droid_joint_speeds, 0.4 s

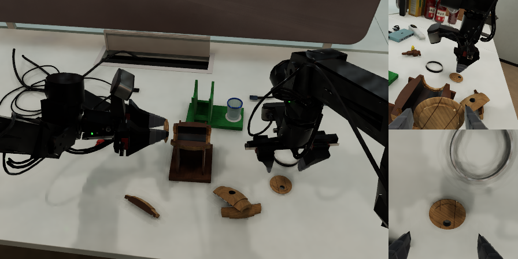R joints 17 122 102 -69 0 6, 398 -189 57, 0 0 -100, 17 -99 0, 60. L joints -13 111 60 30 65 4, 402 57 138, 19 -97 -15, -94 -23 27, 45. Camera -37 -53 611, 68 7 -73, 11 -99 0

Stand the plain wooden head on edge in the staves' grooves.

[0.00, 0.00, 0.00, 0.00, 0.00, 0.00, 0.33, 0.00, 0.36, 0.23, 0.59, 0.25, -0.06, 0.60]
